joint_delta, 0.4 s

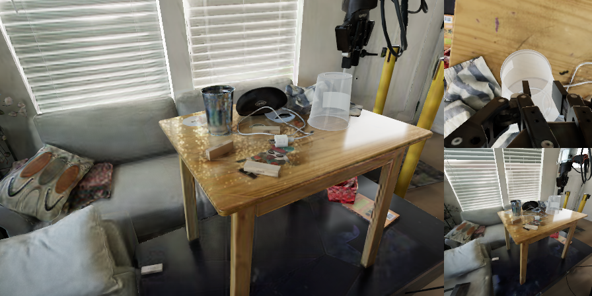R joints -17 -16 10 -119 2 103 -8, 467 -54 177, -1 -1 -100, -1 100 -1, 30. Camera 147 599 310, 71 -52 -48, -62 -78 -7

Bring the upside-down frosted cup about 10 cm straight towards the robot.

R497484495478505510492501
